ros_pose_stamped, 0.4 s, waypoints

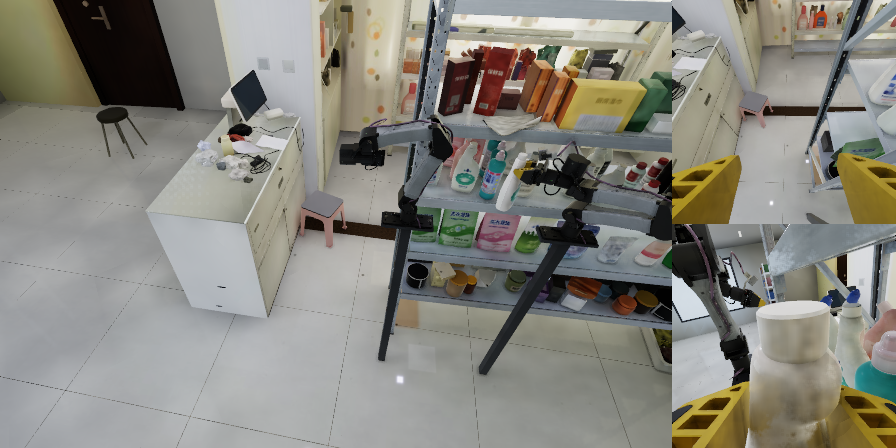R 107 -72 231, 25 97 4, 96 -24 -16, 46. L 137 490 219, 86 0 -51, 0 -100 0, 69. Camera -1119 448 1031, 72 10 -69, 14 -99 0
right_pose: {position: {x: 0.1074, y: -0.0716, z: 0.2311}, orientation: {x: -0.582, y: -0.377, z: -0.532, w: 0.486}}
right_gripper: {position: 0.0464}
left_pose: {position: {x: 0.1374, y: 0.4901, z: 0.2194}, orientation: {x: 0.868, y: -0.001, z: 0.497, w: 0.001}}
left_gripper: {position: 0.0689}

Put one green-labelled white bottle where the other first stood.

right_pose: {position: {x: 0.1082, y: -0.1155, z: 0.2017}, orientation: {x: -0.615, y: -0.407, z: -0.491, w: 0.463}}
right_gripper: {position: 0.0298}
left_pose: {position: {x: 0.1374, y: 0.4901, z: 0.2195}, orientation: {x: 0.868, y: -0.001, z: 0.497, w: 0.001}}
left_gripper: {position: 0.0697}
